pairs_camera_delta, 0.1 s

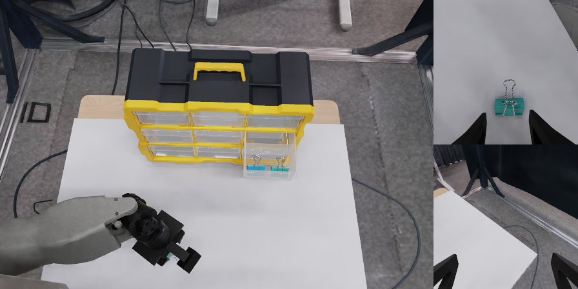R 210 308 649, 69 -41 59, 67 68 -30, 89. L -107 243 844, 22 53 82, -58 75 -33, 40. Camera 948, 0 -41 -91

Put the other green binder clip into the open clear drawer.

R: grip=+1 | L: position x=+0 y=+4 z=+4 rotation rx=-0.2 ry=-0.2 rz=-0.3 grip=+1
